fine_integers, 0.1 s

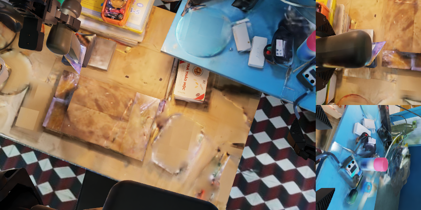R 382 -336 296, 80 22 -56, 29 -96 3, 108. L 484 373 204, 16 -12 -98, -2 99 -13, 57. Camera 157 12 1169, 17 4 -98, 25 -97 0
38215,-33598,29561,-26537,-4098,-14074,10780,48353,37283,20366,-464,29781,-1876,5690

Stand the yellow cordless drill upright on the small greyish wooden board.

38215,-33598,29561,-26537,-4098,-14074,10780,48380,37153,20350,-434,29712,-1937,1683
